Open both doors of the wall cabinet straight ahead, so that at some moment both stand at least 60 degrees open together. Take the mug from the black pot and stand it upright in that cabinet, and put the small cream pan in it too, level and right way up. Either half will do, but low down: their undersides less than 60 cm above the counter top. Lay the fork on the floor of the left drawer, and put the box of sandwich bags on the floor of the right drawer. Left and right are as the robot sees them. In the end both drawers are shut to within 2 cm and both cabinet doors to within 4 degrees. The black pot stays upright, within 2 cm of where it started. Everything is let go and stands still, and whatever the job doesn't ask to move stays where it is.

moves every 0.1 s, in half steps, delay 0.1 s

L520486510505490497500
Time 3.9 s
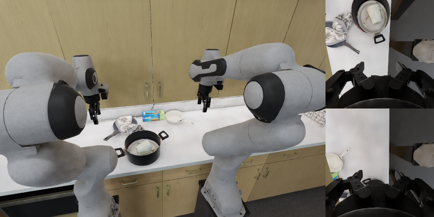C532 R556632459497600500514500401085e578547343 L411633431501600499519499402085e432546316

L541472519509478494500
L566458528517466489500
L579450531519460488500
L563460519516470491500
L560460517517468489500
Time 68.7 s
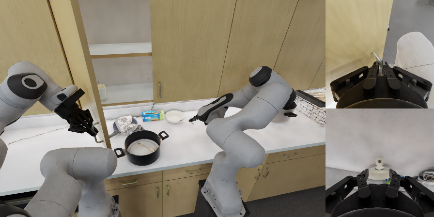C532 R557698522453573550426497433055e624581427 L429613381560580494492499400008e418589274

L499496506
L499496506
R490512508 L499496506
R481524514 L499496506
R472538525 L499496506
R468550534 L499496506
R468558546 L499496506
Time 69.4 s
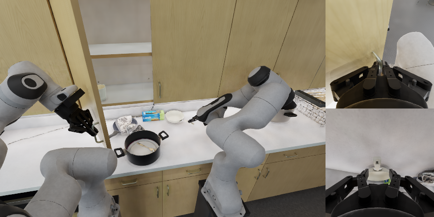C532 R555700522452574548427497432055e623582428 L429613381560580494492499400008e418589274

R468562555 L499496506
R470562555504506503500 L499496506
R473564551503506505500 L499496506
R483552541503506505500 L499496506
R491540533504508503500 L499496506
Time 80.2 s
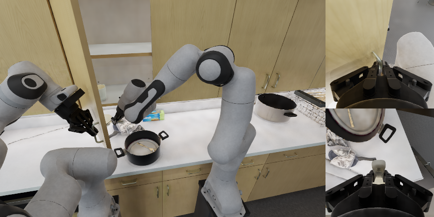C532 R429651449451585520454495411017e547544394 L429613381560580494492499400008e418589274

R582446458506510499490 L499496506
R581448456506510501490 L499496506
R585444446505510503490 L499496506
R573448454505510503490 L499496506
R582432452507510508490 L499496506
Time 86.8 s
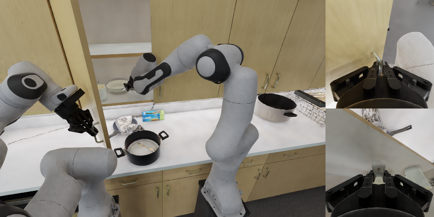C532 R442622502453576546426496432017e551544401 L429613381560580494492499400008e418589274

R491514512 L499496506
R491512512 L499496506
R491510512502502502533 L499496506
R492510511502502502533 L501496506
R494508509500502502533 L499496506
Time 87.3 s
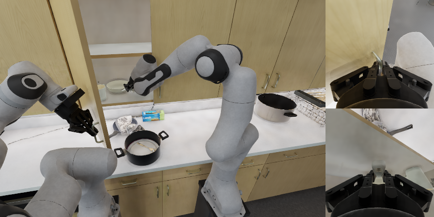C532 R441623503453575547426496433022e551545402 L429613381560580494492499400008e418589274

R499512506498502500523 L499496506
R502514502496500497511 L499496506
R502514498 L499496506
R501510496 L499496506
R499504496 L499496506
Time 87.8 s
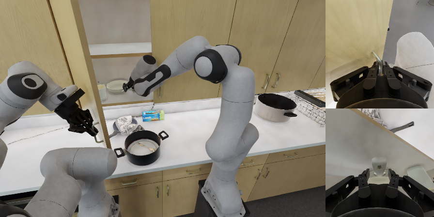C532 R441624505452574548426495433050e550545403 L429613381560580494492499400008e418589274

R499500496 L499496506
R501498496 L499496506
L501496506
L501496506
L499496506
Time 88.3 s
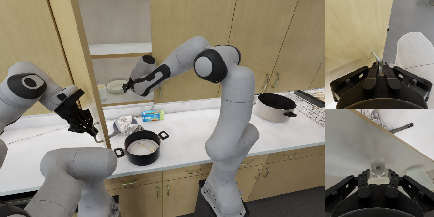C532 R440624504453575547426495433050e550546403 L429613381560580494492499400008e418589274

L499496506
L499496506
L499496506
L499496506
L501496506
L501496506
L499496506
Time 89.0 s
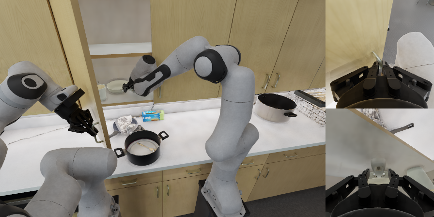C532 R441624504453575547426496433050e550546403 L429613381560580494492499400008e418589274

L499496506
L499496506
L501496506
L501496506
L499496506
R513474484 L499496506
R524450472 L499496506
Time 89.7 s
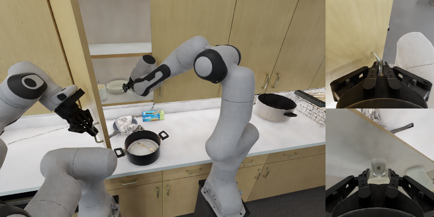C532 R441624504453575547426495433050e550545403 L429613381560580494492499400008e418589274

R526452473 L499496506
R536438467 L499496506
R543432462 L499496506
R537450469 L499496506e507490504
R538462465 L499496506e509490504
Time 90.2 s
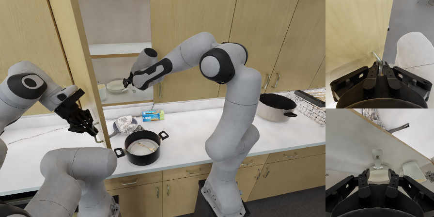C532 R443613501452575546426494433050e554543397 L429613381560580494492499400008e418589274

R536474463503500496500 L501496506
R540500447502494490500 L500496508
R543518433501488486500 L500496508
R545540424502482482500 L500496508
R544552419502480480500 L500496508
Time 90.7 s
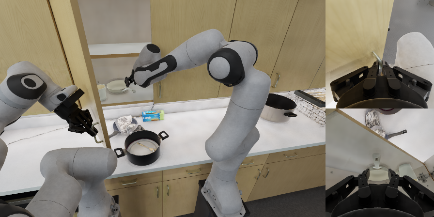C532 R448610493454577545429498429050e558540389 L429613381560580494493499400008e419589274

R544558417502480480500 L500496508
R540566425502478480500 L500496508e515484505
R539570431502478480500 L500496508e517482506
R539574439503478478500 L500496508
R532556456501484484500 L502496509
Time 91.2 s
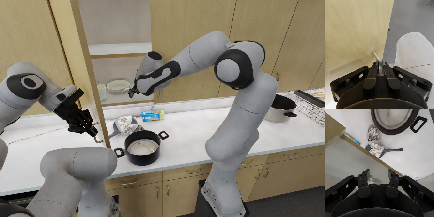C532 R454622480459583539441508420050e561539383 L429613381560580495493499400008e420588274

R533558462503482484500 L518496520504496499492
R534560464503480484500 L534496532504488499492
R539570461504476482500 L549496541504480499492
R531556468503482486500 L547496540504480499492
R534558473505482487500 L551496548504474499492e551500501
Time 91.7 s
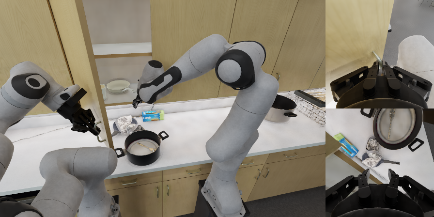C532 R460636473465588533454514412050e561539382 L432613383561580497497498400008e423588275

R536562477505480487500 L556496555504470499492e553504499
R541572480505476485500 L564496563504464499492
R533560487504480489500 L550496552504468501492
R535564491504480489500 L548496555504466501492
R536570493505478487500 L545496557504464501492
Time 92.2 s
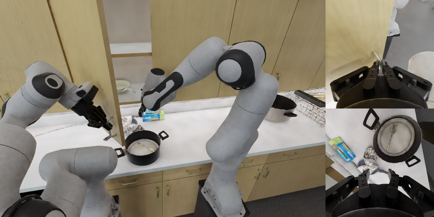C532 R467647468470591529467518407050e562539382 L443613391560579505511498401008e431586275

R540582492503474484500 L550496564504458501492e552522497
R529570496504480489500 L538496551504464501492e552522497
R533572501504478489500 L534496552504462501492
R538574506504476489500 L534496554504462501492
R548580506503472484500 L538496563504458501492
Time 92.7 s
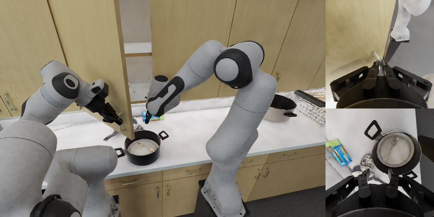C532 R475658466475593525482521404050e561539384 L452613401559579515527498404008e437586276

R537566508504478489500 L528496551504464501492
R541566511504478489500 L528496553504464501492
R547566512504476489500 L527496557504464501492e545508508
R558572514503474486500 L533496568504462501492e550500513
R548560516504478489500 L525496556504468501492
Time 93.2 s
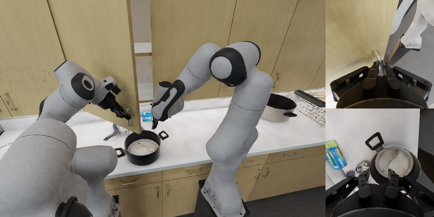C532 R485669466479595522498522402050e559540389 L459613411554580527546499411008e442585277

R553558521504478489500 L522496560502470500492
R558558526504476489500 L522496562502468500492
R570560529503472486500 L526496573502464500492
R556552526504480489500 L518496559502470500492
R559550531504478491500 L517496563500470500492
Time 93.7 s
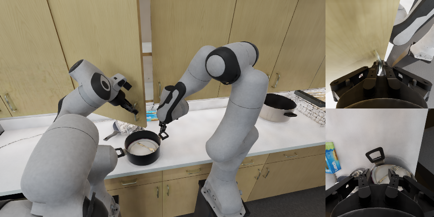C532 R497678468484597519514521403050e558541393 L466613422548580537562500421008e449583281

R560550533504476491500 L517496567500468500492
R572554538502472488500 L519496576500464500492e559476541
R557546532502478490500 L512496562502472500492e552484533
R558550535504476493535 L511496566502470500492
R558556537504472493535 L509496571502468500492
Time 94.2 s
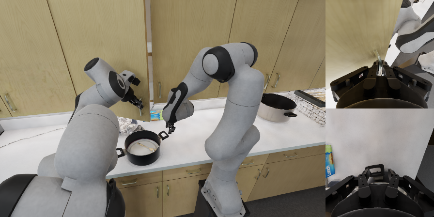C532 R509685473489598517530519406050e558542399 L471613434541580545574500433008e456577287

R564562538504470493534 L512496580502462500492
R561564539504468493522 L510496590502460500492
R553564538505464495510 L508496598502458500492
R540558535507466497500 L505496591502460500492
R527554534506466501500 L501496594502460500492
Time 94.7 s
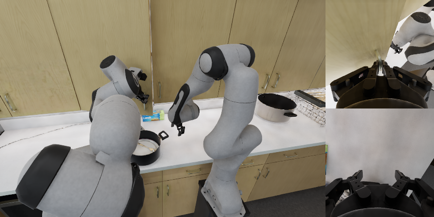C532 R522693478491598516550519415085e559545407 L474613449530580552587500451008e465572297

R521550535507464504500 L498496596502458500492
R515546534507466504500 L496496589502462500492
R518546541511462506500 L491496592502460502492
R518550543512458509500 L488496594502458502492
R517550546516452513500 L487496579504464503492
